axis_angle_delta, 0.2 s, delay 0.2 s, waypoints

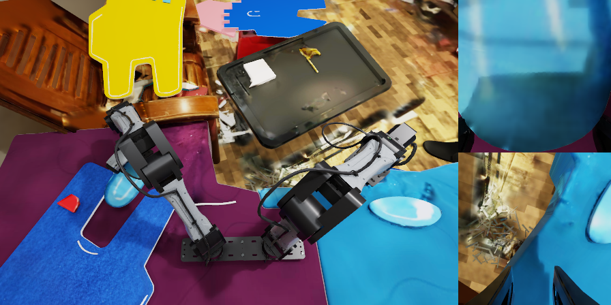R 201 -375 130, 19 -26 -95, -81 -58 0, 34. L 278 362 52, -28 18 -94, 56 83 0, 95. Camera -104 29 838, 48 1 -88, -2 -100 -2

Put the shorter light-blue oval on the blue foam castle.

right position: 0.0 0.0 0.0; rotation: 0.49 0.35 0.80 0.1; gripper: 3.4
left position: -0.2 0.2 0.2; rotation: 0.44 0.84 -0.31 1.1; gripper: 8.3
